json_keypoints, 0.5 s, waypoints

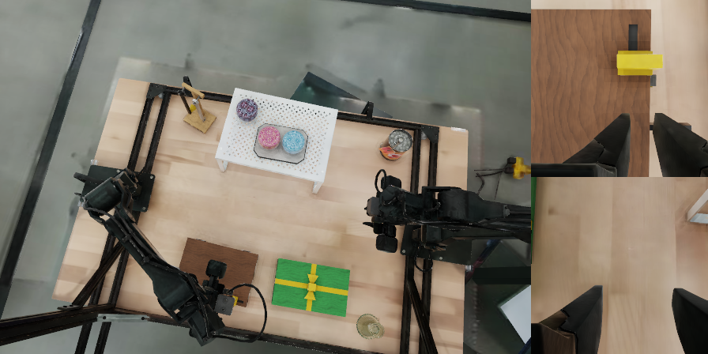R -1 -243 218, 0 47 -89, 100 0 0, 33. L -271 108 125, -2 -31 -95, -100 8 0, 11. Camera -198 -5 1147, 27 4 -96, 16 -99 0
{"right": {"points": [-1.1, -299.2, 324.2, -27.9, -243.3, 218.0, 25.5, -243.4, 217.9]}, "left": {"points": [-268.5, 145.2, 239.3, -286.4, 109.4, 125.1, -255.6, 107.1, 125.2]}}

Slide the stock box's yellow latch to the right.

{"right": {"points": [-1.1, -299.3, 324.1, -28.0, -243.4, 217.9, 25.7, -243.5, 217.8]}, "left": {"points": [-270.6, 124.5, 202.3, -288.0, 88.4, 88.2, -258.1, 86.2, 88.3]}}
